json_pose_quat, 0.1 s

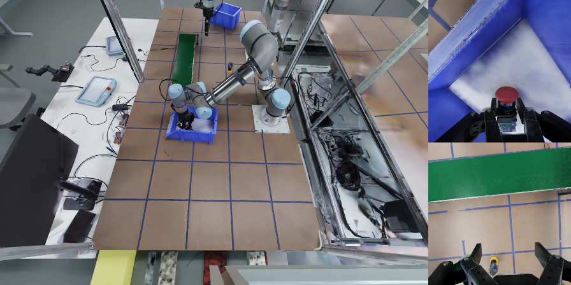R 483 -208 288, 5 -1 -100, -6 -100 0, 87. L 592 499 52, -13 12 -98, -70 -71 0, 38. Camera 446 1133 1019, -3 -48 -88, -100 -1 4
{"right": {"position": [0.483, -0.208, 0.288], "rotation": [0.002, 0.999, -0.031, 0.026], "gripper": 0.087}, "left": {"position": [0.592, 0.499, 0.052], "rotation": [0.032, -0.922, 0.377, 0.081], "gripper": 0.038}}

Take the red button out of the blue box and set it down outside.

{"left": {"position": [0.592, 0.498, 0.055], "rotation": [0.033, -0.921, 0.379, 0.081], "gripper": 0.000}}
